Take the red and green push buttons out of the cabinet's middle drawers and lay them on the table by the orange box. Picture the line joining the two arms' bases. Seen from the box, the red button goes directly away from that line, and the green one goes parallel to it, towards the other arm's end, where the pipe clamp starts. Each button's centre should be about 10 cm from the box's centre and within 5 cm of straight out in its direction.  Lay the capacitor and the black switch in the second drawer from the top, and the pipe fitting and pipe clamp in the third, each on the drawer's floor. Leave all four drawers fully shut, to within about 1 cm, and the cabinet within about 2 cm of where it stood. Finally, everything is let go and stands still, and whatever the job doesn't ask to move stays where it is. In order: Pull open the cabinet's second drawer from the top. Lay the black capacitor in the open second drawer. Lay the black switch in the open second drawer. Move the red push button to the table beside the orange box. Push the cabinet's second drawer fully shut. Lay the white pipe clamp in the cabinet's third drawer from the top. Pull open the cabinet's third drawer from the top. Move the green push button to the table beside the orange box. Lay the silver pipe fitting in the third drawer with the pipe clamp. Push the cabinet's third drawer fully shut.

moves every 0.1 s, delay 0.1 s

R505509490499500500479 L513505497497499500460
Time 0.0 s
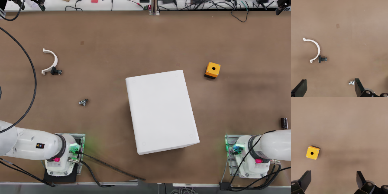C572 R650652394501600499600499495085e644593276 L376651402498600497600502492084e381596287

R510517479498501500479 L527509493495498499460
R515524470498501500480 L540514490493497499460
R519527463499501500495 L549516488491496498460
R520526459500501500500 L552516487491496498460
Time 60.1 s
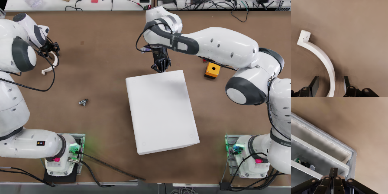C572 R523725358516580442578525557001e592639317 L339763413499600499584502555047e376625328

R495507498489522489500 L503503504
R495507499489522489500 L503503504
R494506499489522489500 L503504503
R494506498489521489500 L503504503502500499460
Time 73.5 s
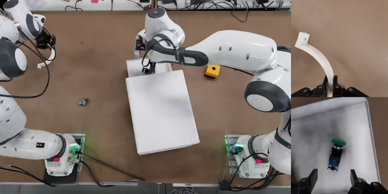C572 R508724374499599489507511599064e597622307 L347741413499600501584500555008e379612316

R494526491501519500500
R496538491500513500500
R497546493500508500500
R498541496500504500500
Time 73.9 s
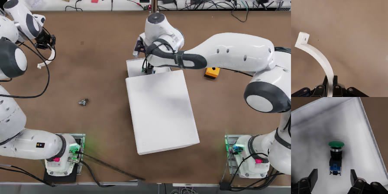C572 R507729372498599490524511597064e597622307 L347741413499600501584500555008e379612316

R497534499
R497524500
R497516500
R497512500
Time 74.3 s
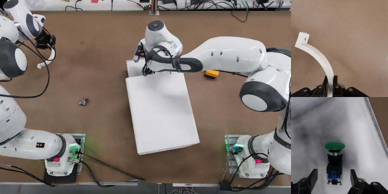C572 R507738371498599489526511596064e595625308 L347741413499600501584500555008e379612316

R497511500
R498511500
R498512500
R498511500500500500460
R498511500500500500460
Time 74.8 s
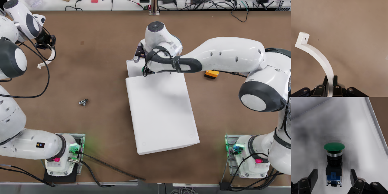C572 R507739371497599490526511596064e595625308 L347740413499600500584500555008e379612316

R498510500500500501460
R498509500500500501460
R498509500500500501467
R498509500500500501471
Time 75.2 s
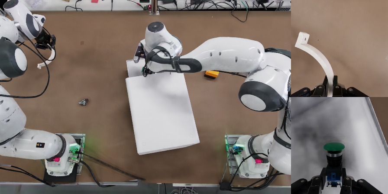C572 R507739371498599489526511596030e595625308 L347740413499600500584500555008e379612316

R498509500500500501471
R498509500500500501471
R498509500
R498509499
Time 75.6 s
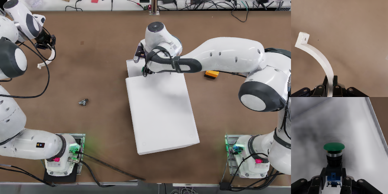C572 R507739372497599490526510596030e595625308 L347741413499600500584500555008e379612316

R498508498
R498508497
R505488498
R511467498
R517446499
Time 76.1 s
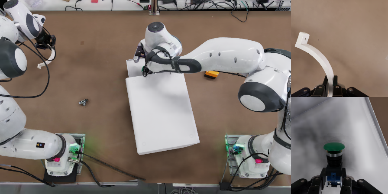C572 R507739372497600491526510596030e595625308 L347741413499600500584500555008e379612316

R523427498
R522437494
R519455491497499500490
R515477490497498499490
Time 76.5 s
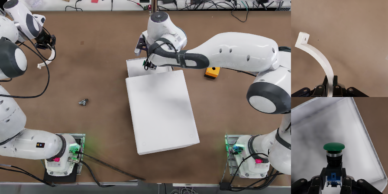C572 R509724374496600493527508596030e598620305 L347741413499600500584500555008e379612316

R511493490496498499490
R509498491496498499490
R508497493497498499490
R506494494497498500490
